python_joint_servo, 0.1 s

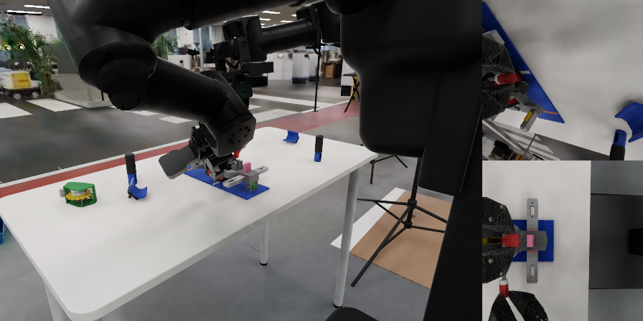R joints -86 -19 96 -84 2 -26 83, 379 10 147, -18 0 -98, -3 100 0, 18. L joints -60 67 -101 -136 -174 -42 -7, 398 110 81, 62 -45 -64, 72 1 69, 14. Camera -232 644 403, 65 -68 -34, -72 -70 0
right.servo_j([-1.505, -0.337, 1.681, -1.473, 0.043, -0.459, 1.445])
right.gripper.move(0.018)
left.servo_j([-1.041, 1.167, -1.770, -2.374, -3.042, -0.728, -0.119])
left.gripper.move(0.014)

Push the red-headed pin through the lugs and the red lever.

right.gripper.move(0.000)
left.servo_j([-1.137, 1.131, -1.881, -2.370, -3.003, -0.728, -0.185])
left.gripper.move(0.000)
